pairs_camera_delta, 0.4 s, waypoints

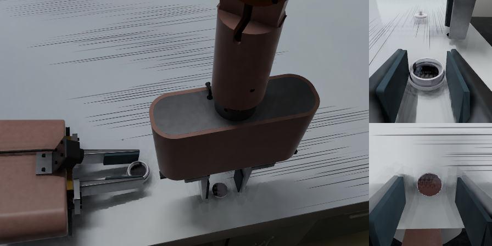R 45 73 451, 1 57 82, 98 -17 11, 37. L -66 57 458, 96 -3 29, 20 80 -57, 28. Camera 433, 0 -57 -82

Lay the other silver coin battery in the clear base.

R: position x=+0 y=+6 z=+8 rotation rx=+0.1 ry=+0.0 rz=-0.1 grip=-5 | L: position x=-2 y=-2 z=+1 rotation rx=+0.5 ry=+0.0 rz=-0.2 grip=-3
